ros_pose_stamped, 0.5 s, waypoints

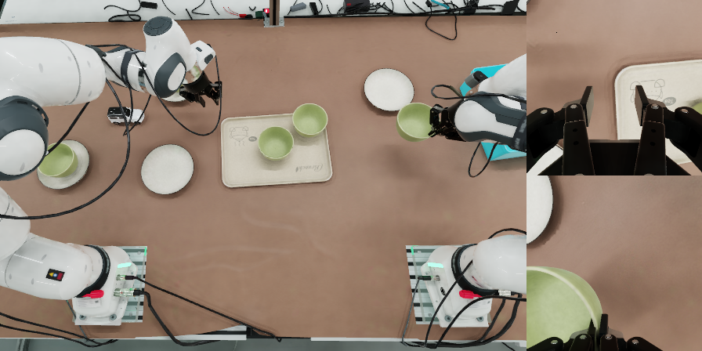R 378 -463 186, 10 11 -99, -69 -70 -15, 6. L 530 220 124, 3 -17 -99, 2 -99 17, 45. Camera -39 22 1038, 32 2 -95, 0 -100 -2
right_pose: {position: {x: 0.3782, y: -0.4631, z: 0.1859}, orientation: {x: -0.923, y: 0.378, z: -0.023, w: 0.071}}
right_gripper: {position: 0.0057}
left_pose: {position: {x: 0.5304, y: 0.2201, z: 0.1242}, orientation: {x: 0.996, y: 0.009, z: 0.012, w: 0.083}}
left_gripper: {position: 0.0447}

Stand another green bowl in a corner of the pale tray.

right_pose: {position: {x: 0.3270, y: -0.2508, z: 0.1891}, orientation: {x: -0.918, y: 0.384, z: -0.037, w: 0.088}}
right_gripper: {position: 0.0000}
left_pose: {position: {x: 0.6057, y: 0.3321, z: 0.1373}, orientation: {x: 0.995, y: -0.004, z: -0.003, w: 0.095}}
left_gripper: {position: 0.0448}
